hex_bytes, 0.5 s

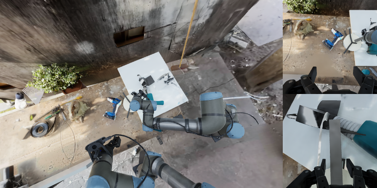R -34 1013 291, 8 86 50, 71 30 -63, 53. L -196 669 -72, -19 89 41, 90 -1 44, 88. Camera 1093, -1 96 29, 100 1 0

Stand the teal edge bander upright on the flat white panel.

8027FC83E800800800660800800800800800800000
